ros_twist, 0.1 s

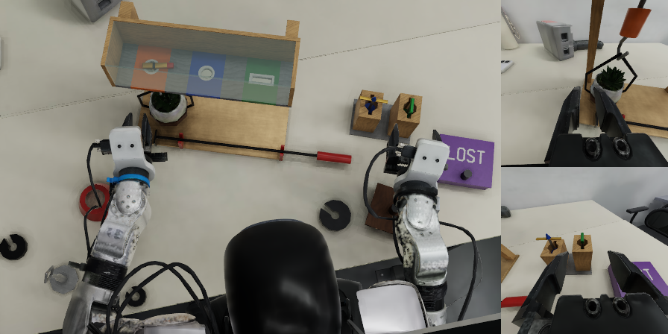R 281 -277 101, 90 -30 -31, -31 -95 0, 57. L 383 173 86, 95 -11 -28, -12 -99 -1, 18. Camera -5 42 1085, 27 -4 -96, -16 -99 0

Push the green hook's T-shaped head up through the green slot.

right_twist: {linear: {x: 0.015, y: 0.015, z: 0.003}, angular: {x: -0.03, y: -0.05, z: -0.02}}
right_gripper: {position: 0.058}
left_twist: {linear: {x: 0.000, y: 0.000, z: 0.000}, angular: {x: 0.00, y: 0.00, z: 0.00}}
left_gripper: {position: 0.018}
